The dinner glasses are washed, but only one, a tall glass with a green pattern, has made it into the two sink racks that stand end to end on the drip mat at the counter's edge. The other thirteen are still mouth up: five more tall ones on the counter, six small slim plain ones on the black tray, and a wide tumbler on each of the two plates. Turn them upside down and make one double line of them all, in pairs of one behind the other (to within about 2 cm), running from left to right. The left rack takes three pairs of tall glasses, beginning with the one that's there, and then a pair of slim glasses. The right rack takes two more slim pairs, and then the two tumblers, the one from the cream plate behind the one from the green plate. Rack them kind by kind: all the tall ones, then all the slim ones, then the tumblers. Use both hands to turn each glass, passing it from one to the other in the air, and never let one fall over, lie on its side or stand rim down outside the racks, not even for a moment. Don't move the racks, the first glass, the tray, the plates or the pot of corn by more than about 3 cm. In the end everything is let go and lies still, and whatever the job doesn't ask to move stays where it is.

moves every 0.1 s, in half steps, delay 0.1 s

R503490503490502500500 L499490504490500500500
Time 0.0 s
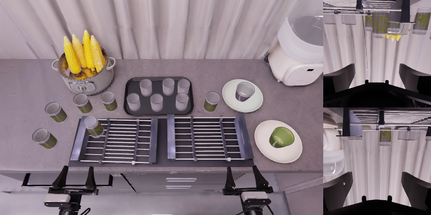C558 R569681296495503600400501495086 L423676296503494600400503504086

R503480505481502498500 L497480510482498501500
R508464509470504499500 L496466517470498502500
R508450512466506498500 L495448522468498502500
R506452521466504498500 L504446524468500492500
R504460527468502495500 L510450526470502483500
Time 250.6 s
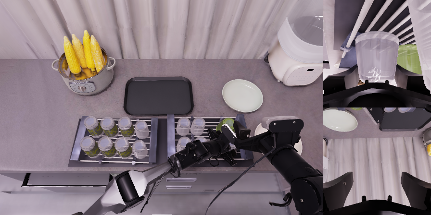C558 R560625313483547586401492485085 L570697325571560537453501588063

R513484526511502486500 L509488495506500492490
R514482527511502486500 L509492495505500494490
R514482527511504486500 L508496493505500497490
R514484530510506490500 L507496495505500497490
R516486531509506492500 L508494493504502495490
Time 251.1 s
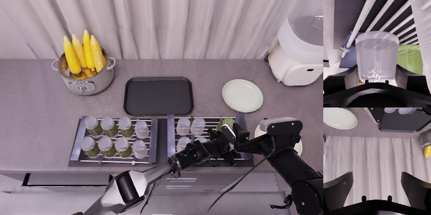C558 R559625311482547586402496481085 L570697326572559538453501588063

R516486534509508495500 L507494495505502497490
R518486535511508493500 L507494495505502497490
R518486535509508495500 L507494495505500497490
R518486535509508495500 L507494495505500497490
R513486531509506495500 L505494494
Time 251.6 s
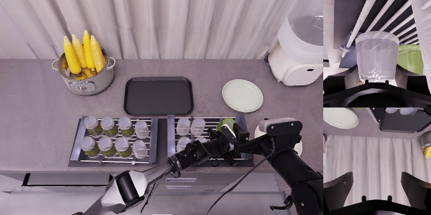C558 R560624312483547587402497482085 L570697325572558538453501588063

R510486523510504498500 L505494494
R506492518506502499500 L504494495
R501498511 L504496495
R501502506 L504496495
L503496497
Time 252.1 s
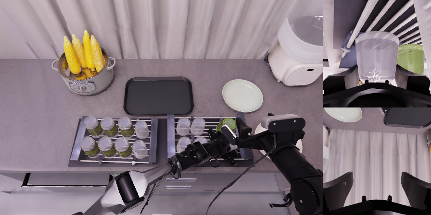C558 R561622315486543589401500484085 L571697325572557539453500588063

L503496497
L503496497
L503498497
L503496497
L501498498
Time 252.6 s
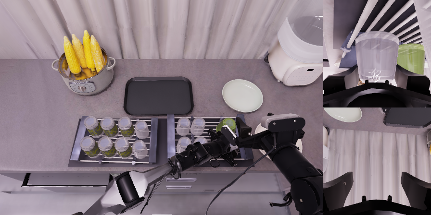C558 R561622315486543589401500484085 L571697325572557539453500588063

hold
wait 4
L501498498500500500518
L501498498500500500518
L500498500500500500513
L494498511
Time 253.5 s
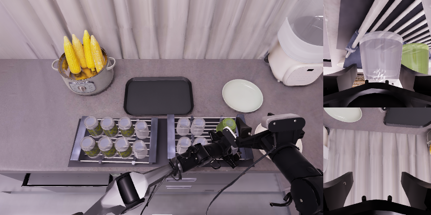C558 R561622315486543589401500484085 L572697323573557538454499589079

L494498511
L494498511
L494498511
L491490508
L486482504
L478464498
L473446496
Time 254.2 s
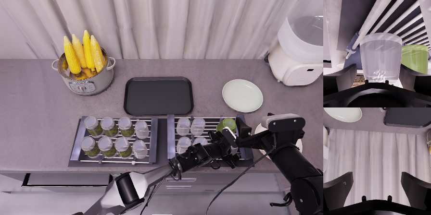C558 R561622315486543589401500484085 L570697323572558537454500589079

L458428497
L447422498501496498500
L438426501
L431430503500494500500
L444450506
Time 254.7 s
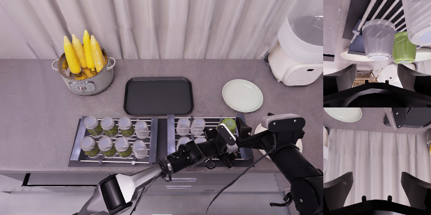C558 R561622315486543589401500484085 L561682321572558538453500588079

L444456506499494502500
L439458505499494502500
L445464502
L442460502500494500500
L441462503502494501500
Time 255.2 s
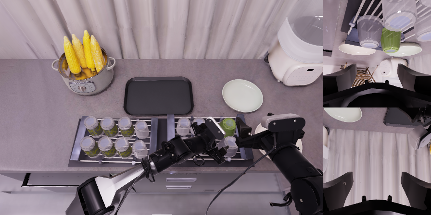C558 R561622315486543589401500484085 L549670321571557541449501586079

L442468505500494503500
L461484507
L468492508
L471498507500496503500
L472500506
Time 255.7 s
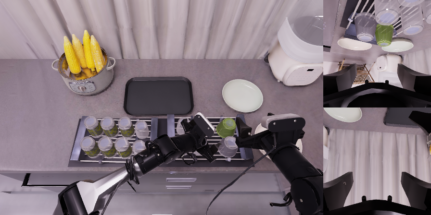C558 R561622315486543589401500484085 L540663320570557543447501585079

L477498507
L481502508
L482506509500496503500
L485510509
L488510508
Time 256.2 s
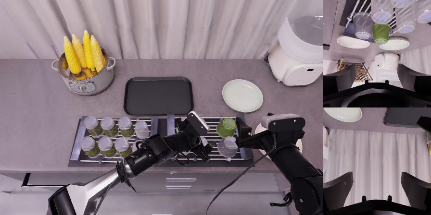C558 R561622315486543589401500484085 L536659319570556544446501584079

L487510510
L491512511
L496518512
L500520510
L501522511
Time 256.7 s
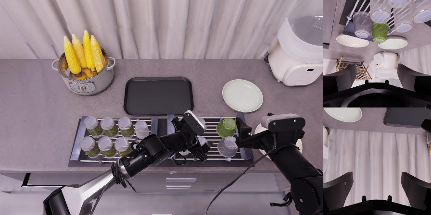C558 R561622315486543589401500484085 L534657319570555545445501584079

L501522511
L503522513
L502520510
L505518507
L505514504
L503508503
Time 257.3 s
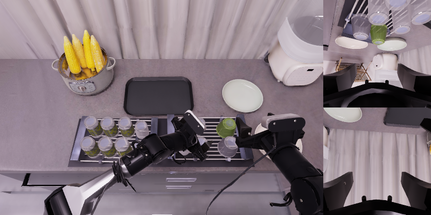C558 R561622315486543589401500484085 L534659320569557545445500584079

hold
hold
hold
hold
hold
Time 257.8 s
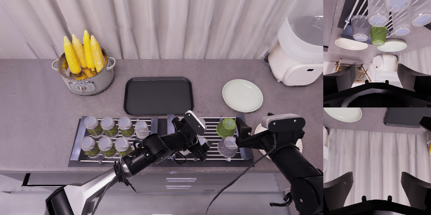C558 R561622315486543589401500484085 L534660320569557545445500584079

hold
hold
hold
hold
hold
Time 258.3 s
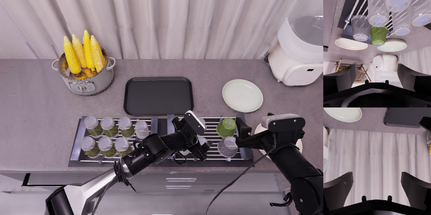C558 R561622315486543589401500484085 L534660320569557545445500584079

hold
hold
hold
hold
hold
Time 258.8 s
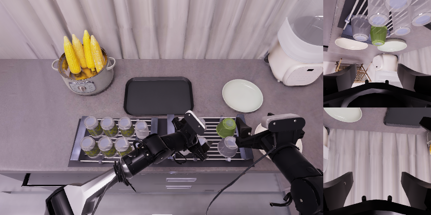C558 R561622315486543589401500484085 L534660320569557545445500584079

done
